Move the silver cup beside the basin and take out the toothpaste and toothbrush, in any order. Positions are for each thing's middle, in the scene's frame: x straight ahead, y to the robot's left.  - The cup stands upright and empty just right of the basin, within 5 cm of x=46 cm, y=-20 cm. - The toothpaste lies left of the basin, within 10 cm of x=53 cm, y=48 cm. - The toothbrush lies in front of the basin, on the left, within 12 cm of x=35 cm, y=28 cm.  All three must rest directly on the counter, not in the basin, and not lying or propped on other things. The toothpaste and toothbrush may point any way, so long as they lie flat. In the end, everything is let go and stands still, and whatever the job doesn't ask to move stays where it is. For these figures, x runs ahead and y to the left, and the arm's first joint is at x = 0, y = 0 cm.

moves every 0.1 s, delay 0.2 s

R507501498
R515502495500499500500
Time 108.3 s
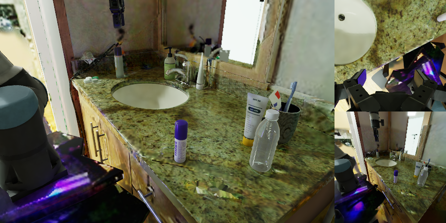C526 R468519424502600500509499400085

R534505489500497499500
R547507485500496498500
R562509480501495498500
R568509478501495498500
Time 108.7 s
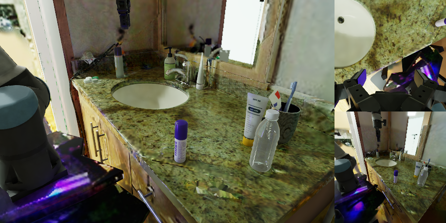C526 R476520421503600500511499401085

R571510476501495499500
R569510477500495498500
R570510477501494498500
R571510477501494498500
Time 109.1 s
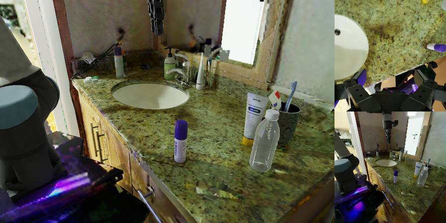C526 R500523413506600501517500401085

R573511476501494499500
R572511476500495498500
R571511477501495498500
R569510477501495498500
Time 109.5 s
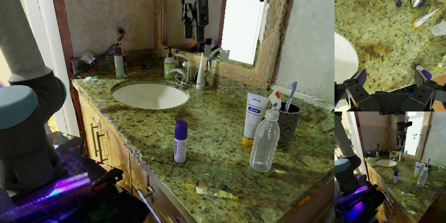C526 R523526406508600502524500403085

R570511477501494499500
R571511476500494498500
R566511479501495498500
R560509480501496498500
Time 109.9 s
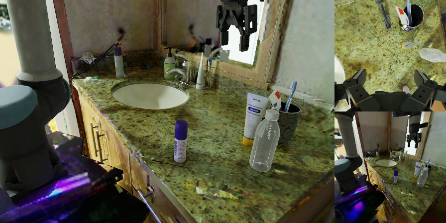C526 R548529397511599504530500405085

R543507486501497499500
R530506490
R512504495
R505503497
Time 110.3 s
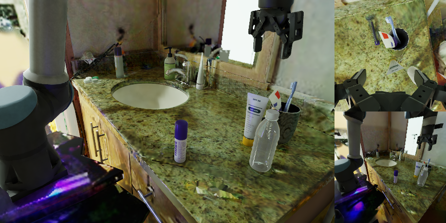C526 R572532390513599505536500407085

hold
hold
hold
R504506498500503502460
R509510496500507503460
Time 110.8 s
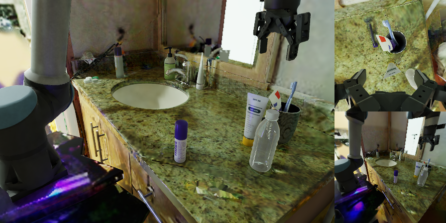C526 R574533389513599505536500407085

R520522490499516505460
R528531486498523507465
R532542484498526508480
R531546485499525508491
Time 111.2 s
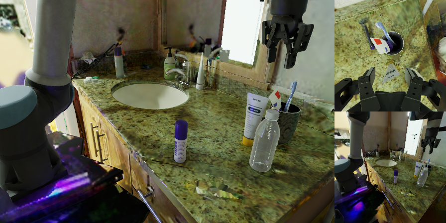C526 R578538387510599503524501403048

R522546489499518506500
R515542492499512504500
R506530496499505502500
R504522497500503501500
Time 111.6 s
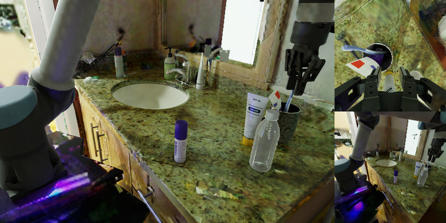C526 R588554382501600500497500400034

R501510499
R500506499
hold
hold
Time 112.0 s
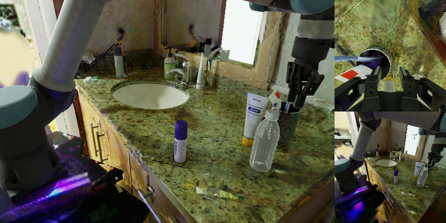C526 R590560382500600500493500400034

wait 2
R500504500
R500507500
R500514500
R500518500
R500522500
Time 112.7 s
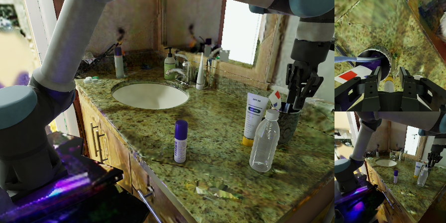C526 R590562382500600500493500400034

R500522500
R500519500
R500515500
R500509500
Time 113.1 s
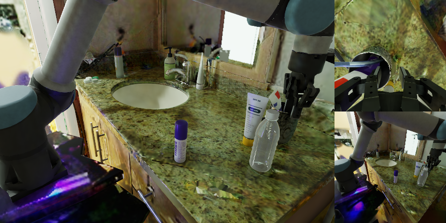C526 R590569382500600500493500400034

R500506500
R500503500500500500466
R500504500500500500466
R499503500500500500468
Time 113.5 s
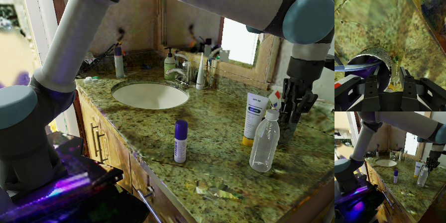C526 R590572382500600500493500400033

R499502500500500500483
hold
R500500500500500501495
R500500500500500501495
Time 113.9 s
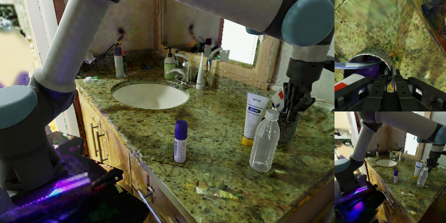C526 R590573382500600500493500400005

hold
R499498500
R500495500
R500487500
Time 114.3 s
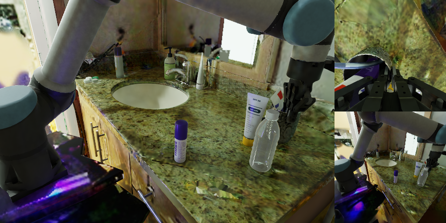C526 R590573381500600500493500400005

R500479500
R500473500
R501472500
R502477500
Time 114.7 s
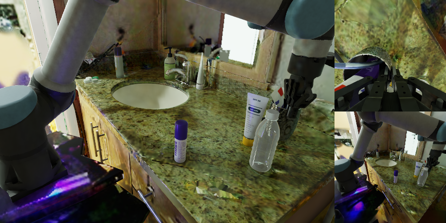C526 R589570382499600500493500400005

R502482500
R501489500
R501491500
R501494500
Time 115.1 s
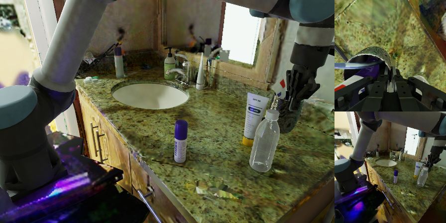C526 R589564382498600500493500400005

R501494500
R501494500
R501494500
R501496500
R501497500
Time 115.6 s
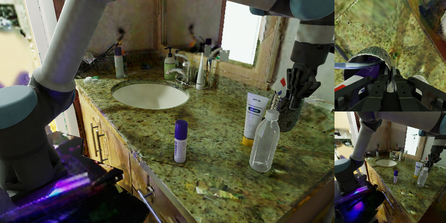C526 R590563382499600500493500400005

hold
hold
hold
hold
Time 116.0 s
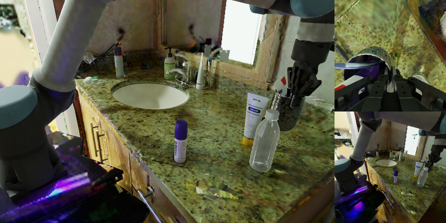C526 R590562382499600500493500400005

R495500505
R491500510
R479499524
R472498535500499500495
R461499544500498500495
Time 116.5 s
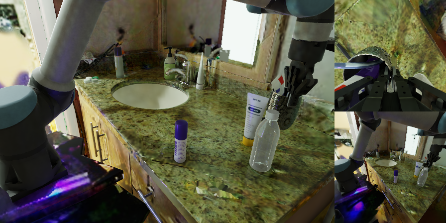C526 R588562384499600500493500400005

R458499546
R451502539500498500495
R448504530
R441509516500498500495
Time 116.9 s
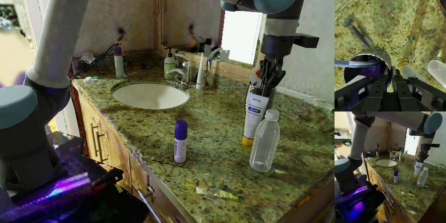C526 R576561397500600500494500400005

R437511508
R433513502500498500495
R432512502
R436513502500498500495
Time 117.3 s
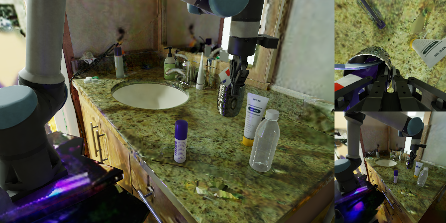C526 R553563404500600500496500400005

R441513502
R458514501500498500495
R470514500
R487514500
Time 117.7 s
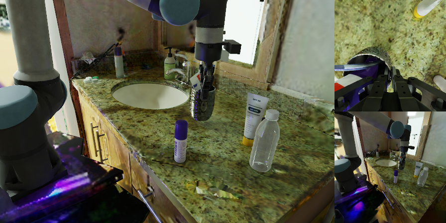C526 R531567405500600500498500400005

R493513501
R499510501500500501527
R499509501500500501527
R499506500500500501527
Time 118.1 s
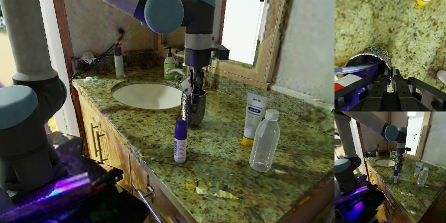C526 R526571405501600500499500400005

R499505500500499500515
R498504500
R498504500
R498503500
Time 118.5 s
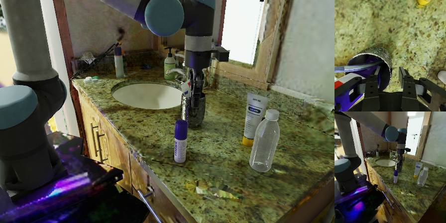C526 R526572405501600500499500400032

R499503500
R499502500
R499502500
hold
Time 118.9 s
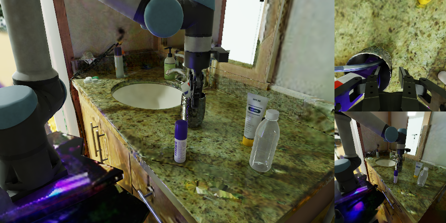C526 R526572405501600500499500400032

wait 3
R500496500
R500491500
R500479500499498501500
R501470500499496501500
R501460500497485504500
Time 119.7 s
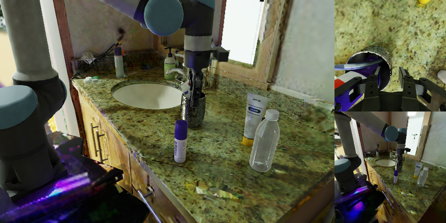C526 R525571405500600500500500400032

R501456500496477506500
R501454501493465508500
R501457502492460509500
R503466507492456511500
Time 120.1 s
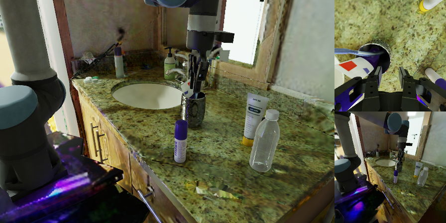C526 R525558405494600495520497402032

R505474510492457511500
R507483515492456511500
R508487517491455511500
R509490519491456511500
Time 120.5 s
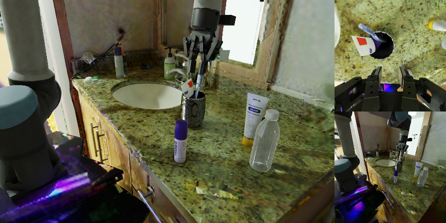C526 R526546407487597480568494427032

R509491519492457511500
R509491519492457511500
R510490520492456512500
R510490520491455511500
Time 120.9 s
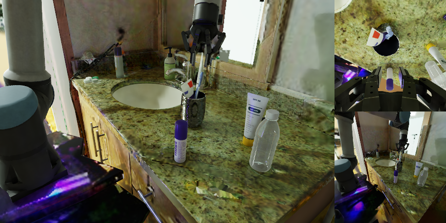C526 R529543413489593465595499468032

R510490520491455512500
R509491519492459510500
R509492518493463510500
R506495513495473506500
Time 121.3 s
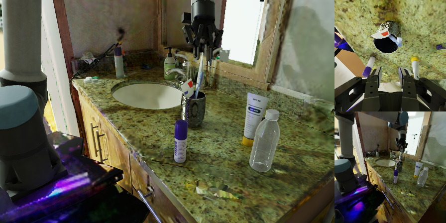C526 R532540420500588452596513523032

R504497509496481505500
R502498504498492502500
R501498502499497501500
hold
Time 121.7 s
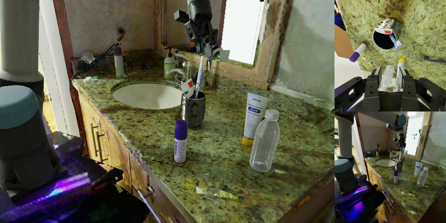C526 R535538425511584447578526557032

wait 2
R500504501497500499500
R500509501495501498500
R499521502487503496500
R499530503481504495500
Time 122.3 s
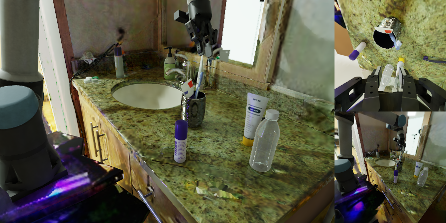C526 R535538425512583445578527557032

R498536502479504495500
R498535501482504495500
R497529497489503497500
R496525496493501498500
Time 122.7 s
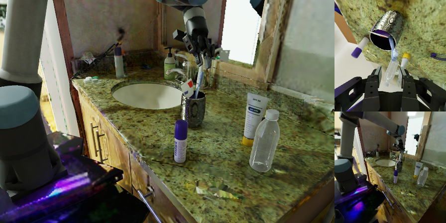C526 R535548426513568428582533547032

R495519494
R496518494
R498511496
R499507497
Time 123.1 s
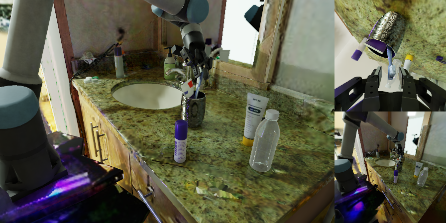C526 R534556425514562423583535543032

R499503498500501501468
R499504498500501501468
R500503498500500500470
R500502499500500500485
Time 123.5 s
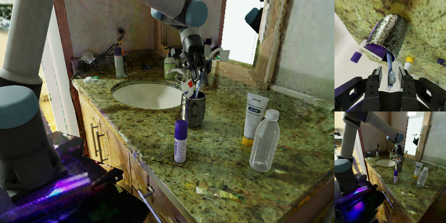C526 R533559424513562423583535543023

R500501499500500500491
R499500500500500500491
R500500499500500500491
hold
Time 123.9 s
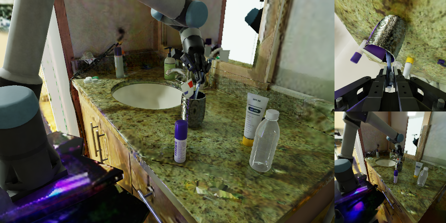C526 R533559423513562423583535543009

R500497500
R501494502
R502486504
R503480506
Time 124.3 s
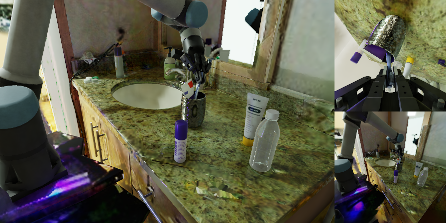C526 R533559423513562422583535543009

R504471507
R504466508
R504458508
R503453507
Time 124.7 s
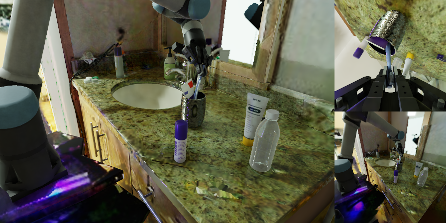C526 R534552425513562422583536542009

R503446506
R503443506
R502445506
R502449505
